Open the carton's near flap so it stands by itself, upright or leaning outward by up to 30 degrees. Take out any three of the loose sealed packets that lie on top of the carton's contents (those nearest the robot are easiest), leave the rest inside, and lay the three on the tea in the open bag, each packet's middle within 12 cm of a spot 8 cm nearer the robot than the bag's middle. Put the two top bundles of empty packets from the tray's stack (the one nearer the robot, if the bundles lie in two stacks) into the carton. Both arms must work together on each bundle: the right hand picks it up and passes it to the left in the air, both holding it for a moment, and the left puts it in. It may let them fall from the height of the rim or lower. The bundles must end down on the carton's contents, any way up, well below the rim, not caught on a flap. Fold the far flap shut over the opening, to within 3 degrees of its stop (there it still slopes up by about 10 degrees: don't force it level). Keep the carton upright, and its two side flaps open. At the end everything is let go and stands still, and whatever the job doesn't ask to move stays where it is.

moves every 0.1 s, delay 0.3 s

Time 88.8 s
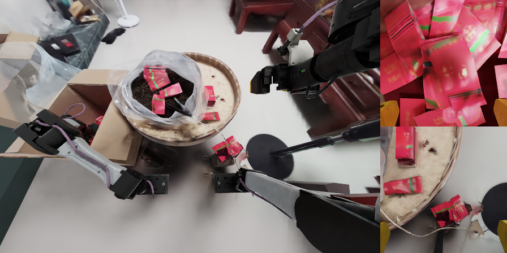C566 R565568312498588547600500504095 L336685315463592514536500593082

L501517497499502497491
L502522494498502496491
L502525493498502495491
L503528492498502495491
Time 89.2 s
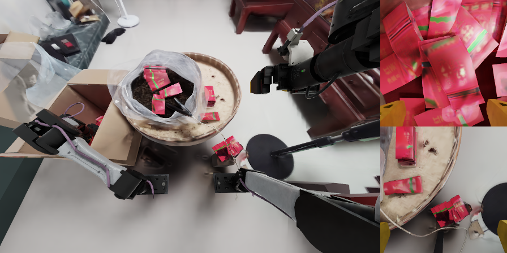C566 R565568312498588547600500504095 L336684316464592514537500593069

L506530490497501494491
L507530490497501494491
L506529491497501494491
L505529491497502495491
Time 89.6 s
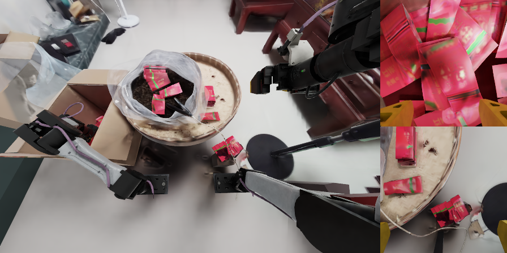C566 R565568312498588547600500504095 L335685316466593515539499592055

L505529490497502495491
L505529490497502495491
L506529490498501494491
L505529490498501494491
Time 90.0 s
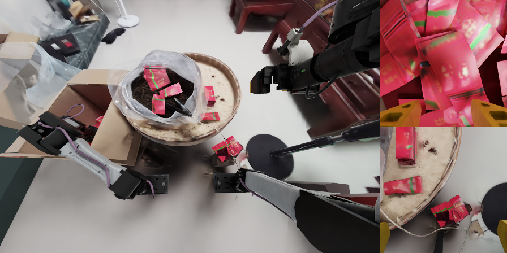C566 R565568312498588547600500504095 L336688315468594514540500592042

L506529490498501494491
L506530490497502495491
L507528491497501495491
L507528492498501496491
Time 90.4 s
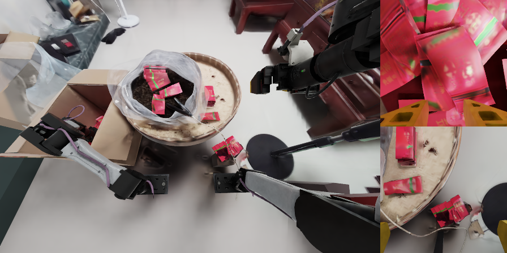C566 R565568312498588547600500504095 L335690314471595514541499591028

L506528493498501496491
L506529493498501496492
L505530493498500497494
L507530492498500497495
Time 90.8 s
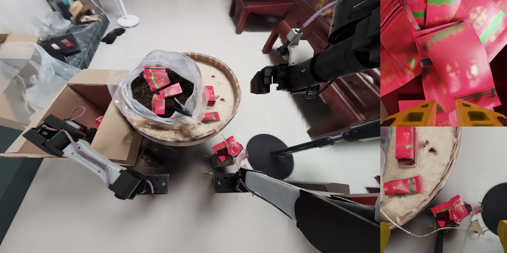C566 R565568312498588547600500504095 L336693314472595513542500591015

L506530492498500497495
L505530493499500497500
L504529494
L504529493
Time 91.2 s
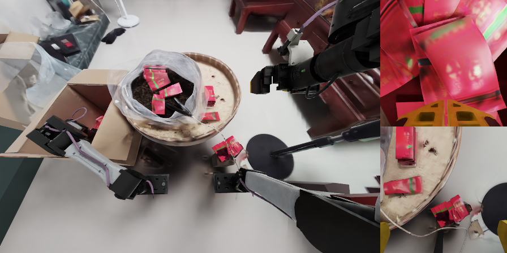C566 R565568312498588547600500504095 L336696313473596512542500591001

L504529493
L503529493
L503529494
L502528494
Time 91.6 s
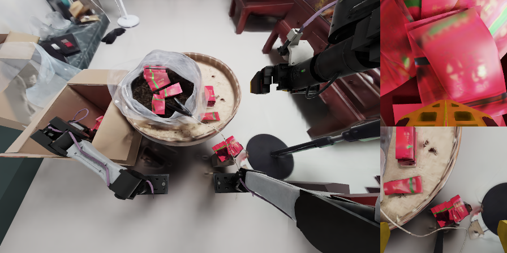C566 R565568312498588547600500504095 L337699313474596512542500591000

L502527494
L503524494
L503522494
L503520494
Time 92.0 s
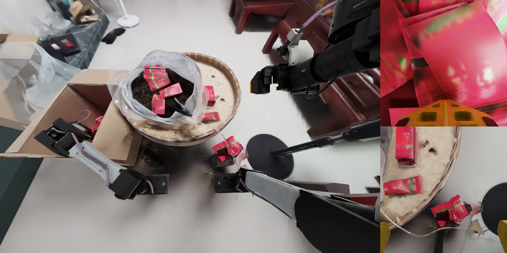C566 R565568312498588547600500504095 L337702313474596512542500591000

L503520494
L504520494
L503520494
L504518494
L505513494
